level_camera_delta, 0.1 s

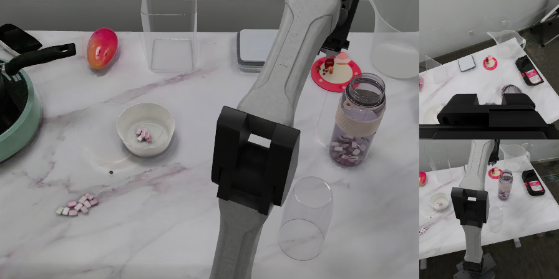R 189 672 713, 24 79 57, 92 -1 -39, 12. Camera 941, 0 79 62, 100 0 0

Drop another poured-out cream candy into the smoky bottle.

R573504476504516495488
